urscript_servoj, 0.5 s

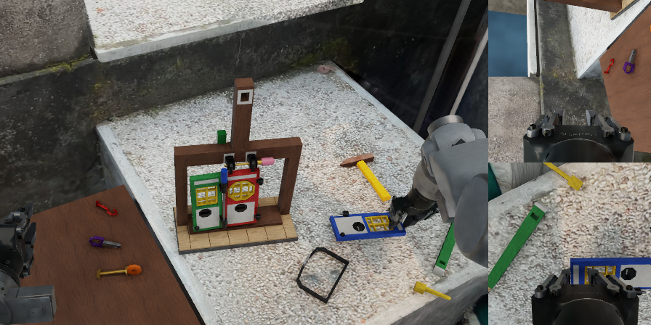R joints -127 -74 24 56 -32 41 25, 668 -425 36, 26 0 -97, -6 100 -1, 28. L joints 97 63 -29 -129 -71 18 -46, 578 270 185, 94 0 -34, -34 0 -94, 36. Camera 2 3 869, 71 -10 -69, -7 -100 7
servoj([-2.2248, -1.2839, 0.4173, 0.9777, -0.5534, 0.7221, 0.4277]) # right
rq_move(185) # right
servoj([1.6898, 1.1068, -0.4987, -2.2535, -1.2356, 0.3065, -0.8014]) # left
rq_move(165) # left

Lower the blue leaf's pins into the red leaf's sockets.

servoj([-1.9398, -1.3956, 0.4047, 1.4710, -0.6862, 0.2281, 0.1691]) # right
rq_move(255) # right
